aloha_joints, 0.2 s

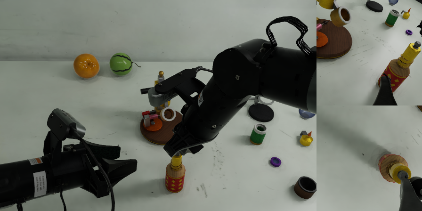R joints 37 105 -83 3 54 -7, 335 -31 142, 23 23 -94, 68 -73 -1, 17. L joints -10 90 -29 64 -50 -50, 306 85 136, 49 -80 -36, -75 -59 30, 52. Camera 18 28 527, 74 -2 -67, -1 -100 1
[-0.178, 1.568, -0.514, 1.121, -0.879, -0.873, 0.52, 0.646, 1.829, -1.450, 0.057, 0.945, -0.126, 0.17]

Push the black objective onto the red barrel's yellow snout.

[-0.178, 1.568, -0.514, 1.121, -0.879, -0.873, 0.52, 0.667, 1.836, -1.454, 0.044, 0.926, -0.121, 0.00]
